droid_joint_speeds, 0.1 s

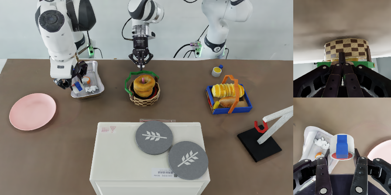R joints 20 -8 -7 -127 -2 112 -29, 453 -299 158, -15 -4 -99, 69 -72 -7, 44. L joints -26 9 -57 -141 81 119 44, 269 -26 46, 80 3 -59, 2 100 7, 1. Camera 1059 -40 887, -59 4 -80, 2 100 3

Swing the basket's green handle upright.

[-0.09, 0.88, -0.07, 0.88, 0.17, -0.66, 0.61, 0.95, -0.02, 0.03, 0.06, 0.02, 0.04, 0.01, -0.01, 1.00]
